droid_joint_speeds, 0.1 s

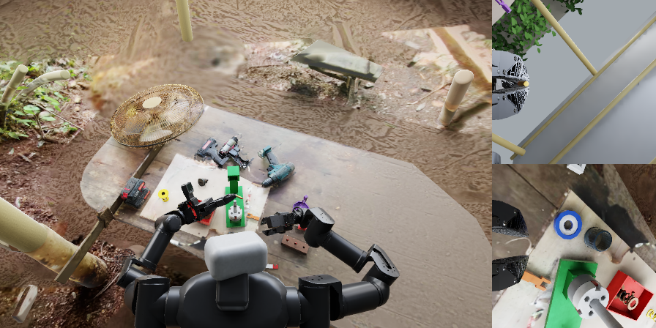R joints -31 -63 48 -125 -5 25 54, 384 -124 53, 13 56 -82, 94 19 28, 25. L joints -21 30 -25 -88 82 32 -61, 438 9 261, 9 -85 52, -70 31 64, 7. Camera -123 -17 1357, 55 -2 -83, 0 -100 2

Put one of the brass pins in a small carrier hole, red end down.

[-0.24, -0.09, 0.15, -0.25, 0.25, 0.91, 0.57, 0.73, 0.00, 0.00, 0.00, 0.00, 0.00, 0.00, 0.00, 1.00]
